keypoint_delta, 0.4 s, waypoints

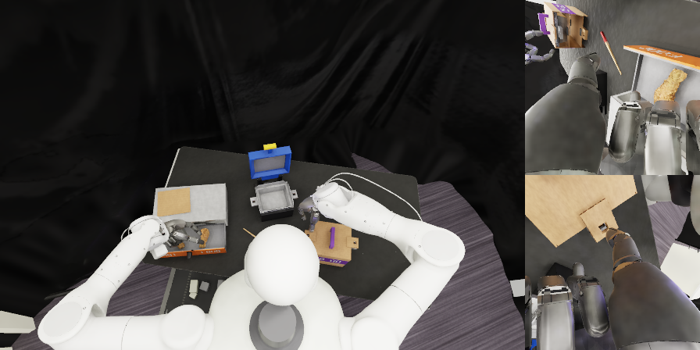R 181 1073 375, 8 91 -41, 24 -42 -88, 55, tips -47 -66 205, -45 -133 203, -23 -72 106, -6 -78 95, 15 -80 89. L -247 1093 317, 73 60 -34, -31 72 62, 66, tips -53 61 200, -52 142 201, -18 76 104, 0 81 93, 21 83 87. Camera 1243, 0 88 48, 100 0 0

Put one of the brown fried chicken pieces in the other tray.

R500500500499502504501498496t500500500i500500500 L537479528431537507406571459t500501500i500500500l500500500
